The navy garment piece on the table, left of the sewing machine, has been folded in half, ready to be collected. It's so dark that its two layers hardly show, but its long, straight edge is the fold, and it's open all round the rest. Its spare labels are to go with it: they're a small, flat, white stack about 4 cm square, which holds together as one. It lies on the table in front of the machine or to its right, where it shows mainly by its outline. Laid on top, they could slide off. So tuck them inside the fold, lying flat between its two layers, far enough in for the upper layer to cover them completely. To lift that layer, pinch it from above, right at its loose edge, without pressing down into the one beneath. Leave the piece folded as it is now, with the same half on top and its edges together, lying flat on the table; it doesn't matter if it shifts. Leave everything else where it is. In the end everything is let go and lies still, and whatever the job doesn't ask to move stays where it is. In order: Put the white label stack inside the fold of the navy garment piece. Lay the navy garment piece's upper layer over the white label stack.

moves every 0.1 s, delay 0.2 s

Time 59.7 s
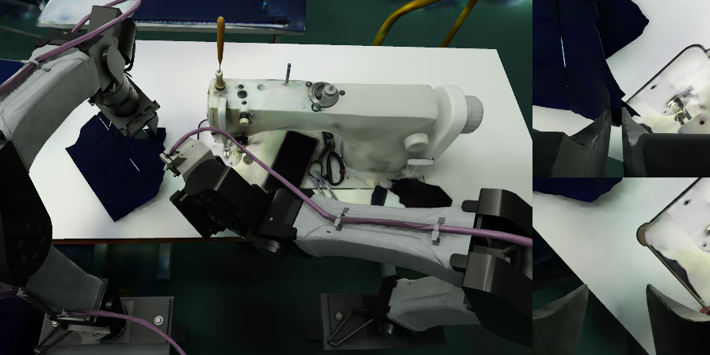C564 R478653313443565550565499576056 L451655347494596527571485569010

L498533514497497511491
L497533513497497511491
L495527510497497511491
L493522509498497511491
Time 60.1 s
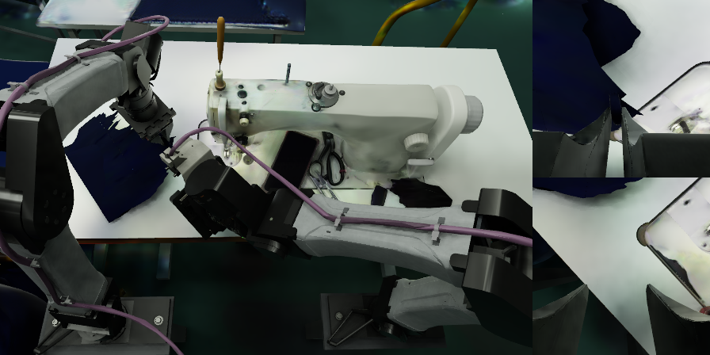C564 R478653313443565550565499576056 L453667349489597520572495569010

L493512508501497509491
L493505508502497507491
L493500508503498506523
L494500507503498505523
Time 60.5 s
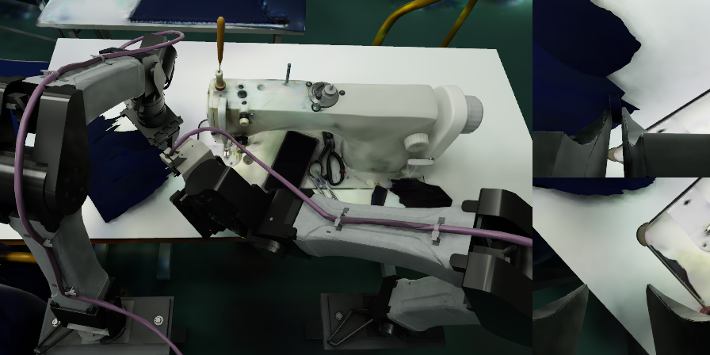C564 R478653313443565550565499576056 L453673350484597515572501570010

L494500507503498505518
L494500506502498505500
L494500506502498505500
L496500505502499504500
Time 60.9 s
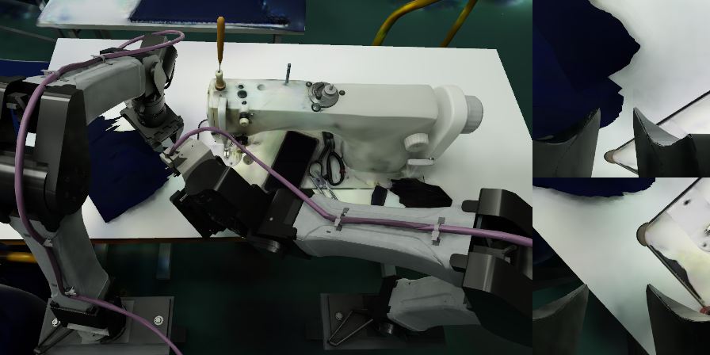C564 R478653313443565550565499576056 L453673350483597516571501570031

L497490503
L499480502
L499464501
L499451501
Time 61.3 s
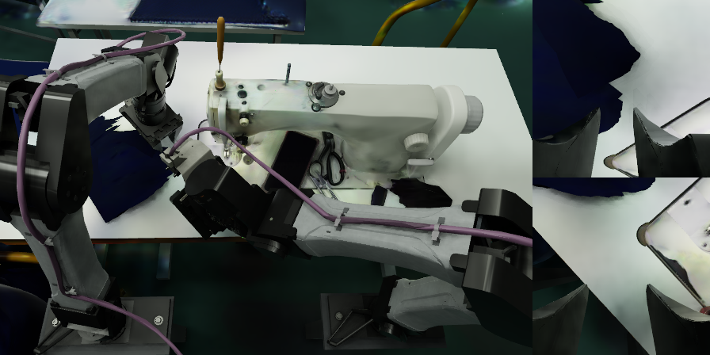C564 R478653313443565550565500576056 L452671351479596516571504571031

L491444502504500499500
L482441502505500498500
L472442500505500499500
L463445498504501499500
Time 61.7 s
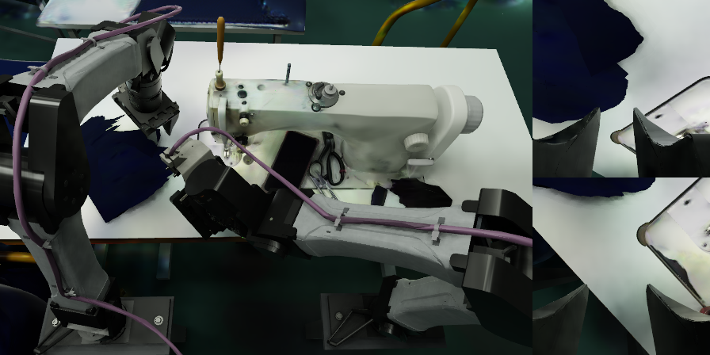C564 R478653313443565550565500576056 L451660351478597513570506571031

L461448496503502499500
L462448494503503498500
L476462495503504498500
L489476497504505498500
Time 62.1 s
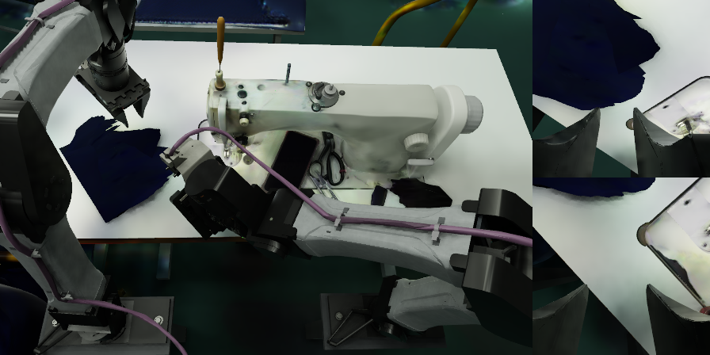C564 R478653313443565550565500576056 L440645350477596514568506573031

L499487496502505498500
L501490495501504498500
L501490495502503498500
L501490495502502497500
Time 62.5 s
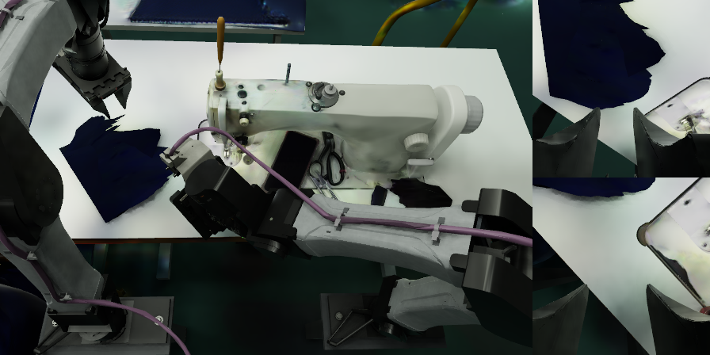C564 R478653313443565550565500576056 L435640350477596516569505572031

L500491496502502498500
L499494497
L499499498
hold
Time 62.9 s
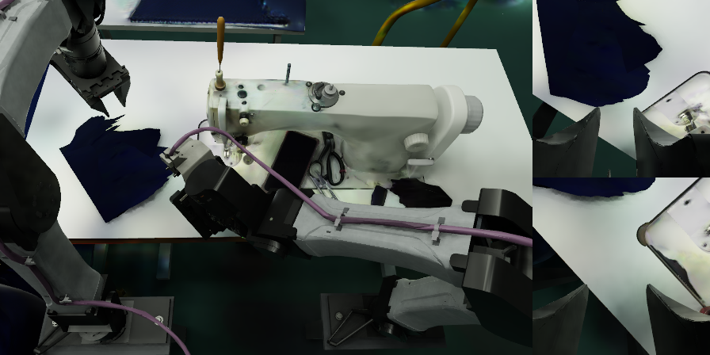C564 R478653313443565550565500576056 L435637350479596518571502570031

hold
hold
hold
hold
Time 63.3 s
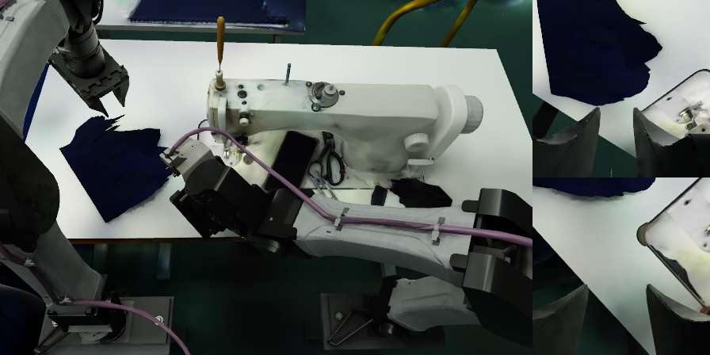C564 R478653313443565550565500576056 L435637350480596518571502570031

hold
hold
hold
hold
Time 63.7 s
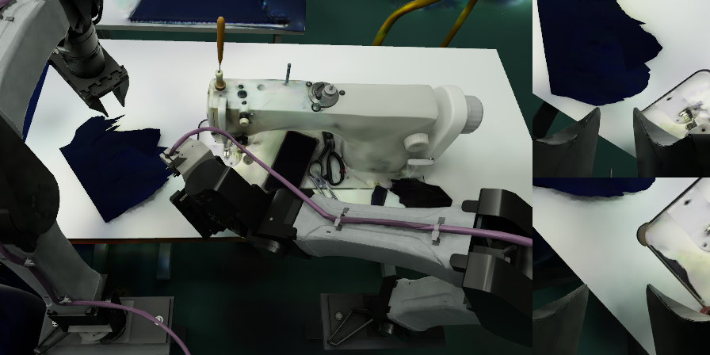C564 R478653313443565550565500576056 L435637350480596518571502570031

hold
hold
hold
hold
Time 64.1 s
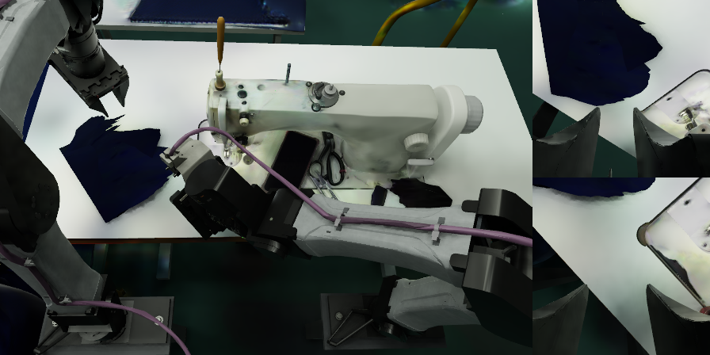C564 R478653313443565550565500576056 L435637350480596518571502570031

hold
hold
hold
hold
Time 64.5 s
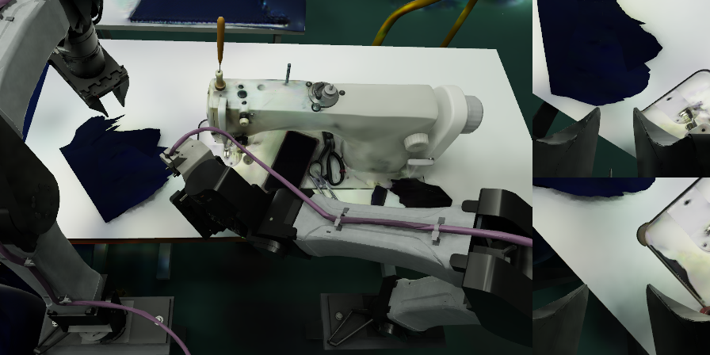C564 R478653313443565550565500576056 L435637350480596518571502570031

done
